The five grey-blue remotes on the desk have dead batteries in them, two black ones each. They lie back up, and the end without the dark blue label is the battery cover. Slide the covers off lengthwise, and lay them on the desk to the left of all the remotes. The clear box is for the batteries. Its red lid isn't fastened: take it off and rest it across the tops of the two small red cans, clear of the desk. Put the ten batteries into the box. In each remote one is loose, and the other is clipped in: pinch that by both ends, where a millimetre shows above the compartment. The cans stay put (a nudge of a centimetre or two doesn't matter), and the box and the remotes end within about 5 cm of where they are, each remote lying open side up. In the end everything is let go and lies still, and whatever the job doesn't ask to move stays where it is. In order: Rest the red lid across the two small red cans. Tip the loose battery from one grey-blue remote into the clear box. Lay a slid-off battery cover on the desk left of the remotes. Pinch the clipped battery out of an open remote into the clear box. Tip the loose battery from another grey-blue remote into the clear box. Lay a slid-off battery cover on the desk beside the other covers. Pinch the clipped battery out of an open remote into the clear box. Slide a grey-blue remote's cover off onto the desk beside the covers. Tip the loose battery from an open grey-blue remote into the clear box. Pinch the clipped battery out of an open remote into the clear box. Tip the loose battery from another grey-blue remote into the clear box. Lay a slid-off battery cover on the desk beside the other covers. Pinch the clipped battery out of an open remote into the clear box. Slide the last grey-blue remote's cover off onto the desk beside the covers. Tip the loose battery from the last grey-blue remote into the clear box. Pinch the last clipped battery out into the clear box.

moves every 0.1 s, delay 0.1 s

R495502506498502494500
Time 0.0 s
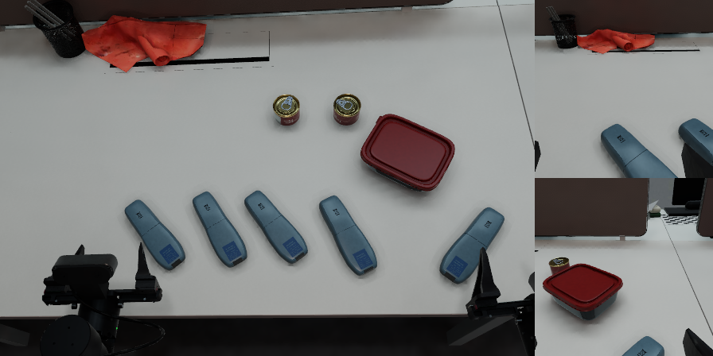C563 R574681307492505600600503508088 L425687314496519598600507502088

R490504512497504488500
R483503523495509475500
R479500532494512466500
R475498540492512458500
R473499545489512455500
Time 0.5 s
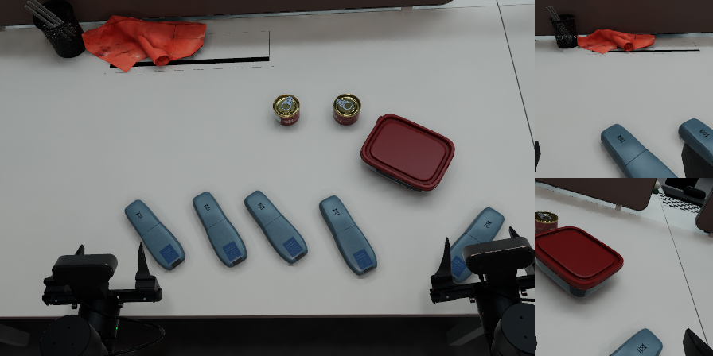C563 R563689319507524597592461503088 L425687314496519598600507502088

R469504546483510455500
R468509544478508455500
R469514541473505455500
R470517539468502456500
R480518531472501465500
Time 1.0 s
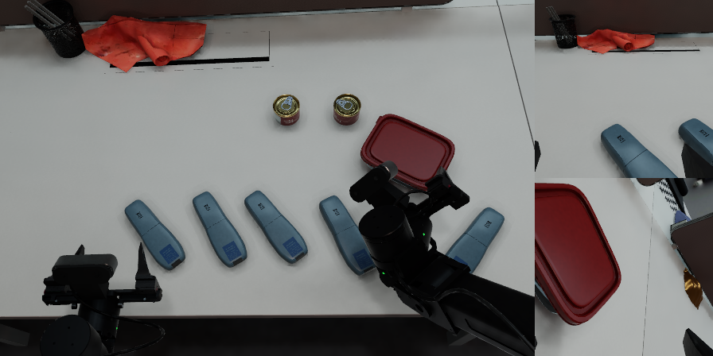C563 R545693343538542582546414522088 L425687314496519598600507502088

R490518524477500473500
R501516516487500484500
R507512511495501492500
R508505506499501497500
R503498503
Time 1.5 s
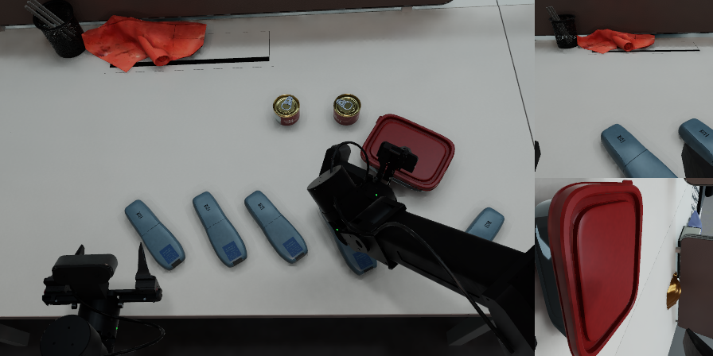C563 R544702350549548573525412541088 L425687314496519598600507502088

R501496501
R500496500
R500496500
R500496500
R500497500
R500497500
R500497500
R501498500
hold
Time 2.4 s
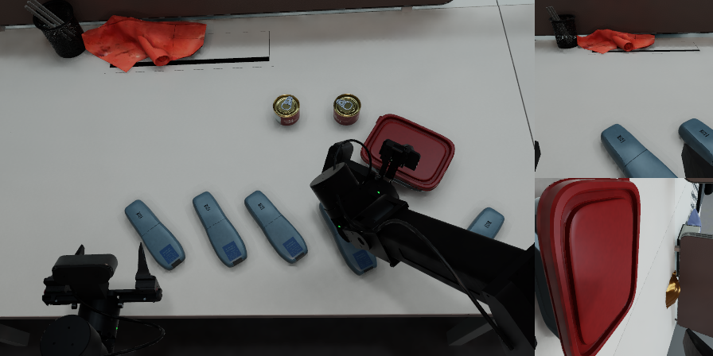C563 R544701351549548573525412541088 L425687314496519598600507502088

hold
hold
R501502507501500500500
R502505514
R502506516
R503508513501500500500
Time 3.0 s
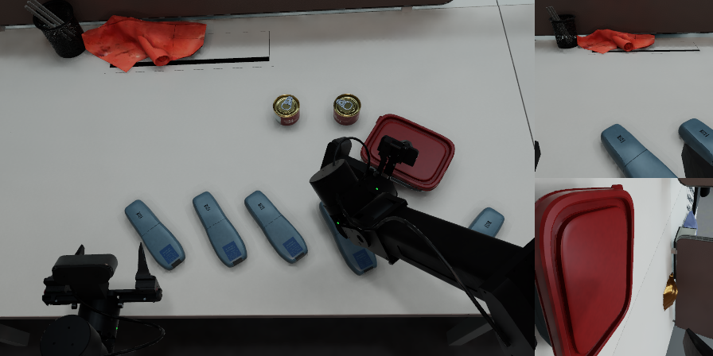C563 R544701354549546574525411539088 L425687314496519598600507502088

R502508509
R501508508
R500507505499499501460
R499506502499499501460
R498504501499499501460
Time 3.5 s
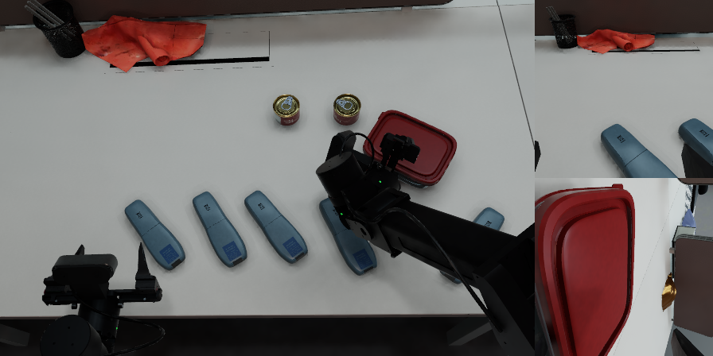C563 R546702357549545574524411538055 L425687314496519598600507502088

R498504501499499501460
R499504501499499501460
R499504501499499501475
R498503501499499501494
R499503500
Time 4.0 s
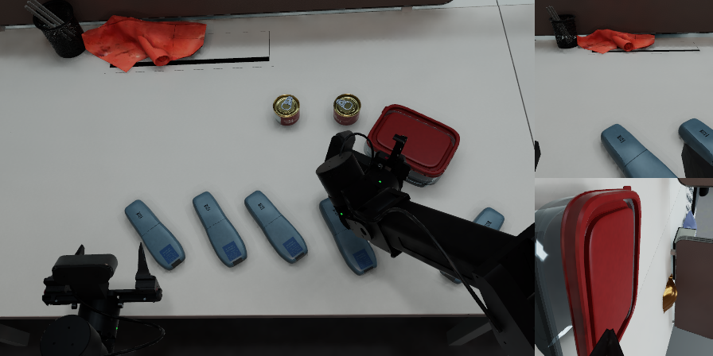C563 R545703357549546574525411539000 L425687314496519598600507502088

hold
hold
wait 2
R499493500504500498500
R499486501508500495500
R495481505509499494500
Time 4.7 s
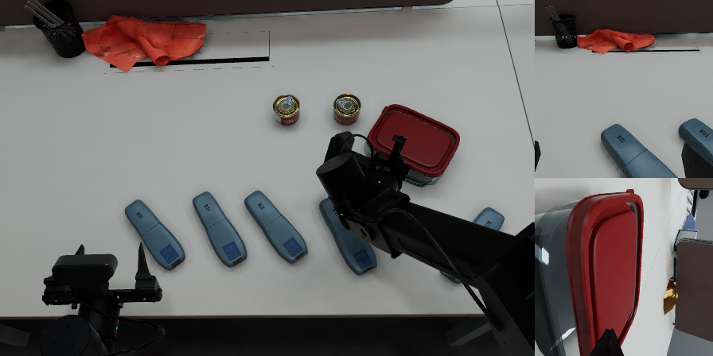C563 R545703357549543576523410537000 L425687314496519598600507502088

R487479508509497495500
R468486517505490497500
R453494526501485499500
R443500531498481501500
R439501532497479501500
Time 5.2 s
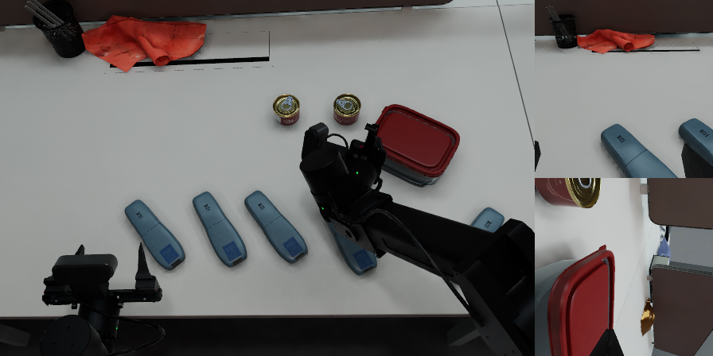C563 R529698367536537585514407534000 L425687314496519598600507502088

R445500529498480500500
R451500525498482500500
R465500517499488500500
R475500511499491500500
R487500505499495500500
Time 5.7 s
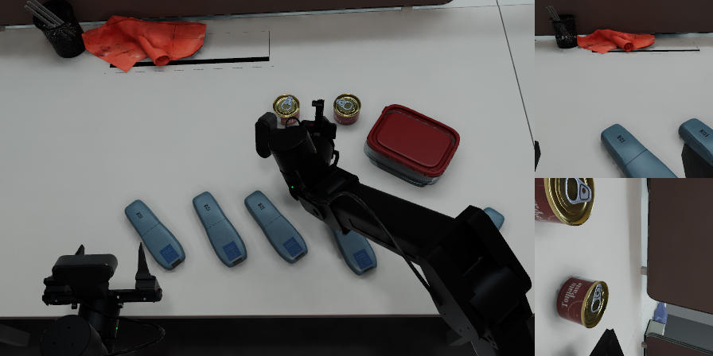C563 R510700378515540590506408540000 L425687314496519598600507502088

R494499501
R498498500
R498498500
R498498500
R498498500
R498498500
R499498500
hold
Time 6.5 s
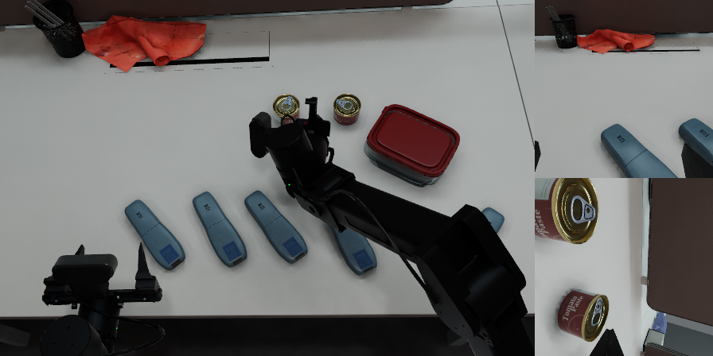C563 R508700378513541590506409540000 L425687314496519598600507502088

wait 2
R509499501497502501500
R519499503494503503500
R539497506487507506500
R556494511483511509500
R569498511479514510500
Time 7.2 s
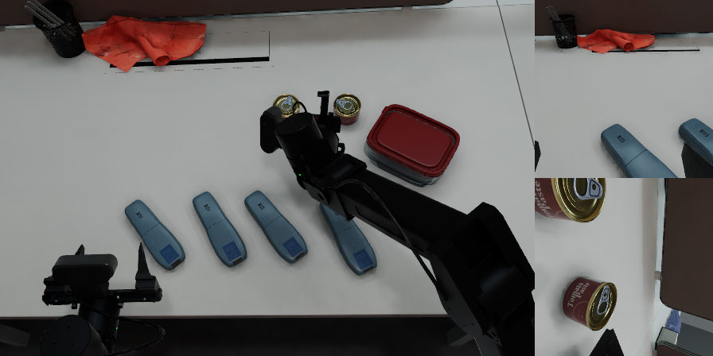C563 R519699380516554583513416553000 L425687314496519598600507502088

R571505508476514511500
R571512505474515510500
R570517505474515509500
R564525501475514507500
R557526498476513506500
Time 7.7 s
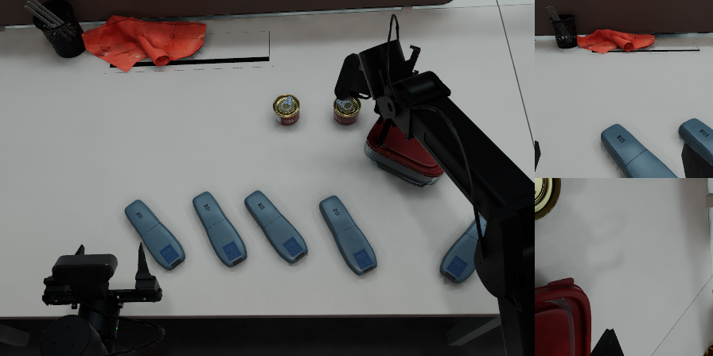C563 R554701387522582553541443571000 L425687314496519598600507502088

R541519497482510504500
R525514494487507502500
R508514494492503501500
R502516494496501501500
R500517495
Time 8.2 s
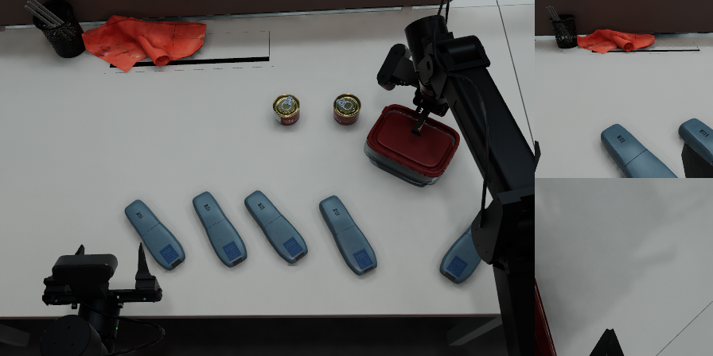C563 R566708386525590535550457575000 L425687314496519598600507502088

R500514498
R500507501
R499506501
R498502499
R497498496
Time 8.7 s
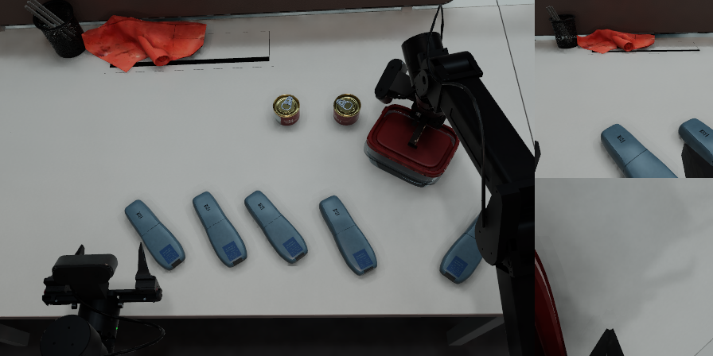C563 R566715385524591535550458576000 L425687314496519598600507502088

R496495495
R496495495
R497496495
R498496494
R498496494
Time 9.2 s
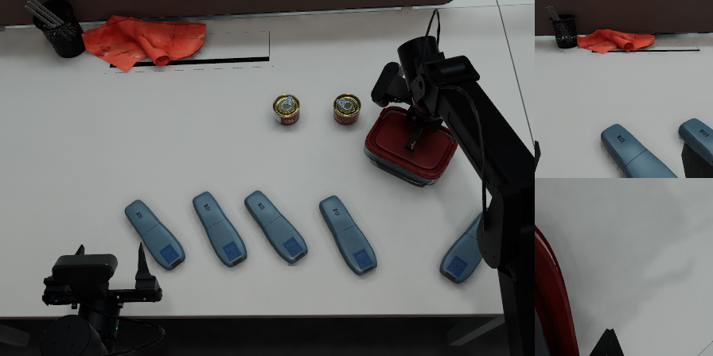C563 R564714383523591535550458575000 L425687314496519598600507502088

R498496494
R497496494
R498496494
R498496494
R498496494
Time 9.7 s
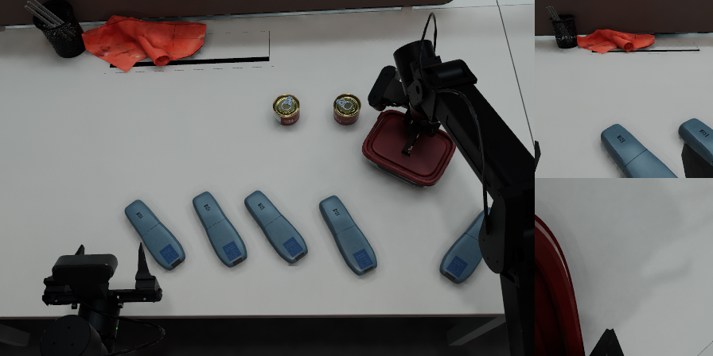C563 R562713381523591535550458576000 L425687314496519598600507502088

R498496494
R498496494
R498497494
R498497494
R498497494
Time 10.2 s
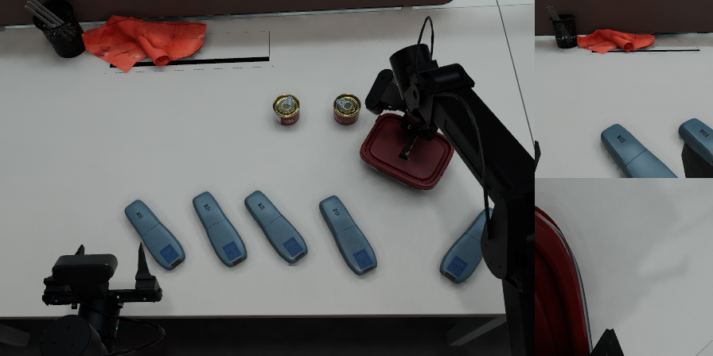C563 R560712378523590536550457575000 L425687314496519598600507502088

R498497494
R499497496
R501497498
R505497502
R507497507
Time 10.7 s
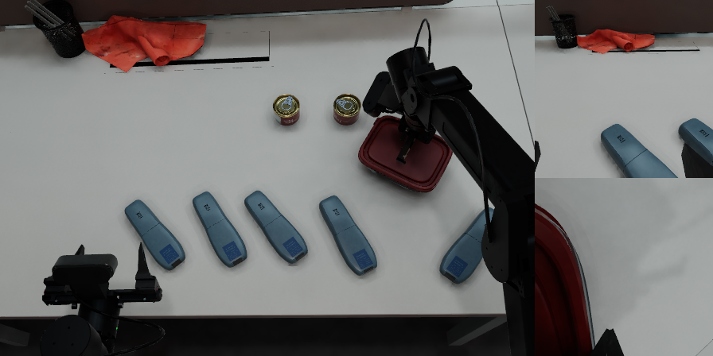C563 R559711377523590536550457575000 L425687314496519598600507502088

R508494508
R508495504
R507486501
R504477499
R503479497
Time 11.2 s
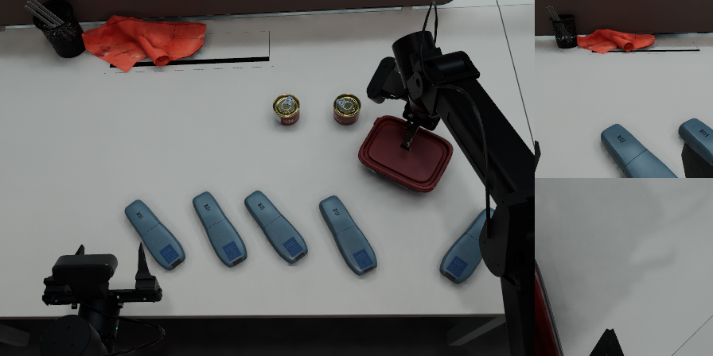C563 R561703382523590538551455574000 L425687314496519598600507502088

R502486496497500499500
R502498495496500499500
R502503495497500499500
R502504497
R501503498
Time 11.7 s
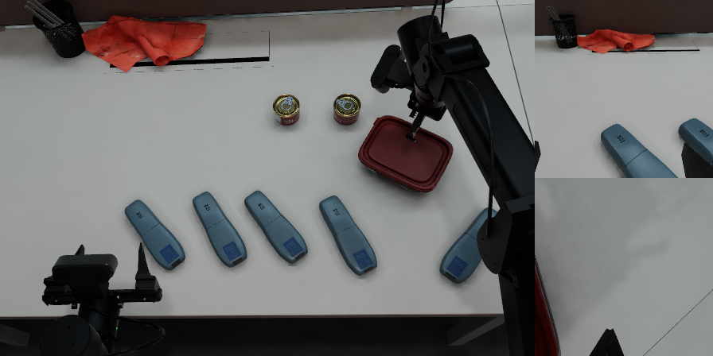C563 R562700381524590536550457575000 L425687314496519598600507502088

R501502499
R501502499
R501502499
R501502499
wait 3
R496499494503500498514
R492499488505500496509
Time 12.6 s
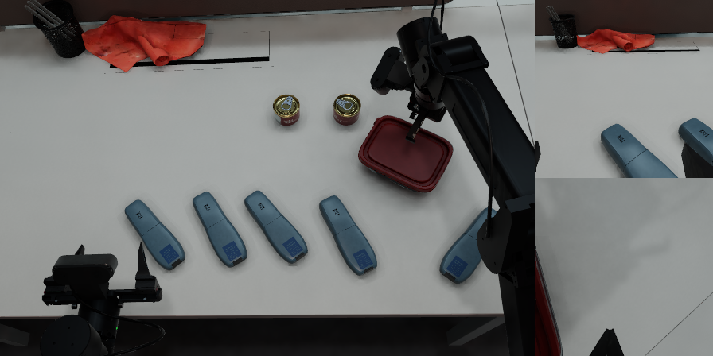C563 R562702379525590535550457575004 L425687314496519598600507502088

R481492479513500494523
R475487474520500492517
R468485467525500489535
R465486462528501487527
R465486459528502487538
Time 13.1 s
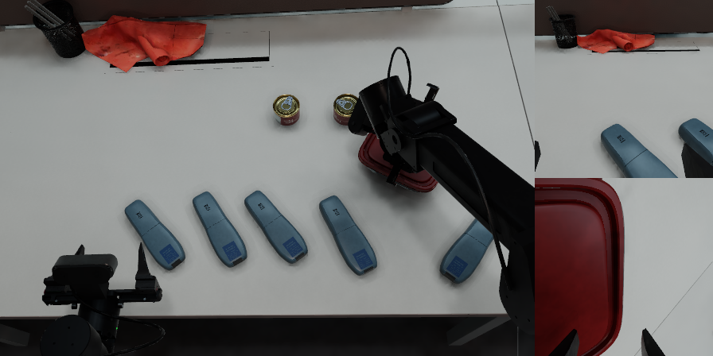C563 R550700361538573556537432563050 L425687314496519598600507502088

R467485460528502488526
R480491475522503491523
R491497488517503494511
R502502501511503498505
R506506507506502499500
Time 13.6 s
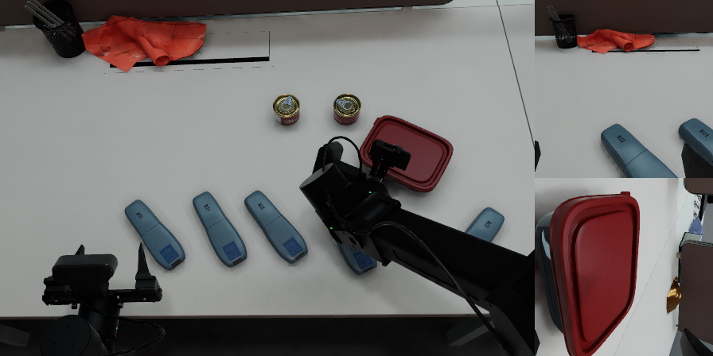C563 R540699349547548574525412541085 L425687314496519598600507502088

R503503507503501500500
R502500504
R501499502
hold
hold
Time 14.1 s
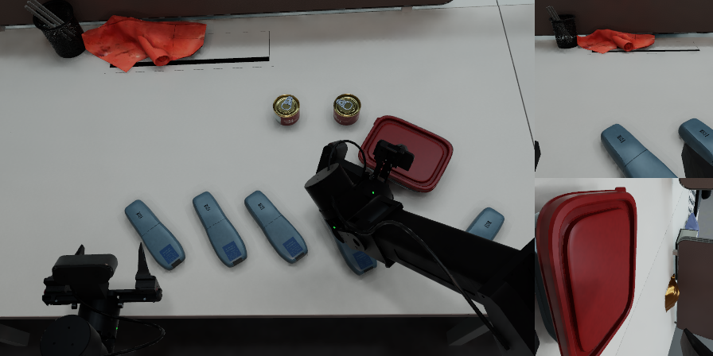C563 R541701351547547574525412540085 L425687314496519598600507502088

hold
hold
hold
R503503505
R506506510
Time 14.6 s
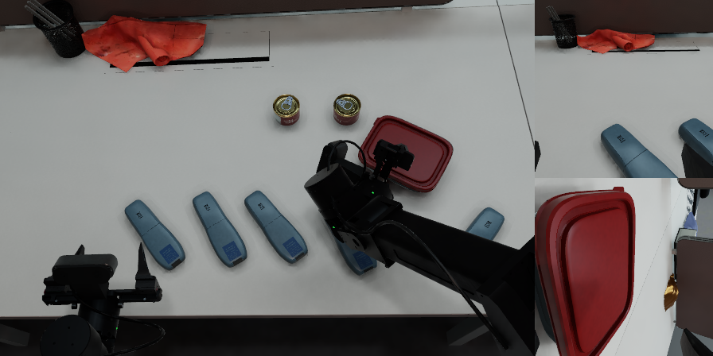C563 R541701352547546575525411539085 L425687314496519598600507502088

R506507511
R506507510
R502506507
R501506506
R499504503499498501460
